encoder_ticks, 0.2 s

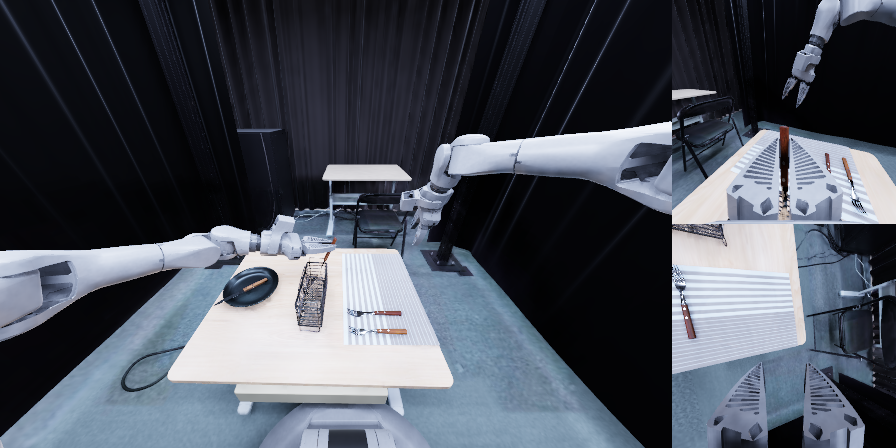R joints 60 -51 -113 -93 23 -46 55, 665 -286 218, 36 -2 -93, 92 -15 36, 73. L joints -19 66 94 -91 -71 -10 -41, 588 45 221, 31 -91 -27, -95 -32 2, 15. Base. Camera 38 25 626, 87 0 -50, 0 -100 0
2727,1469,760,986,2315,1520,2673,73,1826,2799,3120,1013,1246,1929,1578,15,0,0,2048

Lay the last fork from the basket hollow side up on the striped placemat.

2727,1469,760,986,2315,1520,2673,74,1804,2811,3118,985,1245,1968,1590,0,0,0,2048
